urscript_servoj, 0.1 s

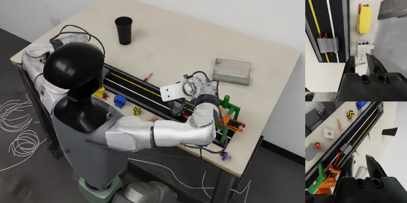R joints -85 -80 86 0 12 -32 38, 318 -110 159, 33 58 -74, 46 59 67, 27. L joints -74 84 -82 10 -14 14 -78, 263 291 69, -4 0 -100, -100 -9 4, 26. Camera -354 -464 923, 56 39 -73, 57 -82 0
servoj([-1.4911, -1.3881, 1.4967, 0.0037, 0.2114, -0.5517, 0.6609]) # right
rq_move(175) # right
servoj([-1.2938, 1.4704, -1.4353, 0.1789, -0.2390, 0.2480, -1.3631]) # left
rq_move(178) # left

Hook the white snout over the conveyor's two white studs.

servoj([-1.3567, -1.4023, 1.4141, -0.0263, 0.3304, -0.5451, 0.5777]) # right
rq_move(176) # right
servoj([-1.2982, 1.4658, -1.4355, 0.1940, -0.2308, 0.2428, -1.3667]) # left
rq_move(181) # left
